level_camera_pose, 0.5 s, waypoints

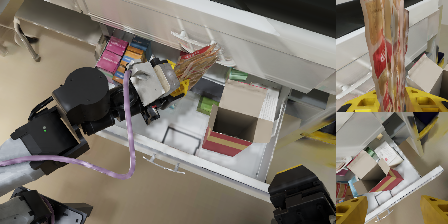R 195 412 10, 31 74 60, 55 37 -75, 55. L 23 472 215, 86 17 47, 45 18 -88, 19. Camera 806, 0 95 30, 100 0 0
R549603252531574560555537425055 L506618304586517547545518412019

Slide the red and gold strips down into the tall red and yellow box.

R534596245517565574502575433054 L518603284600495495500570428012
